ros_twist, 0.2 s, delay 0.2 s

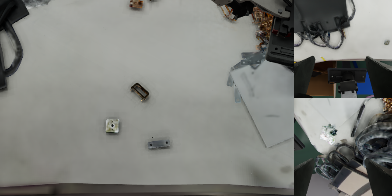R 253 -230 203, 0 0 -100, 97 -25 0, 87. L 270 305 306, 44 0 -90, 2 -100 1, 87. Camera 0 -2 703, 35 2 -94, 0 -100 -2

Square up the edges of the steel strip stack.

finished: true
